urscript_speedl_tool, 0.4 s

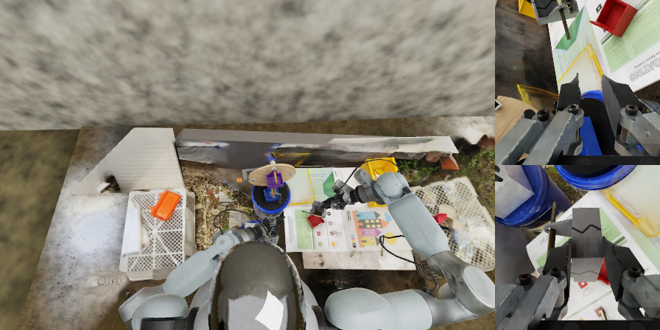R 303 1094 350, -60 80 3, 52 36 78, 26. L 132 1118 293, 74 48 47, -20 82 -53, 19. Camera 1267, -1 90 44, 100 2 0

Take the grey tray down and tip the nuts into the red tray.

speedl(in_tool([-0.030, 0.011, 0.013, -0.13, -0.37, -0.55]), a=5) # right
rq_move(215) # right
speedl(in_tool([0.093, 0.001, 0.095, -0.33, 0.12, 0.58]), a=5) # left
rq_move(206) # left
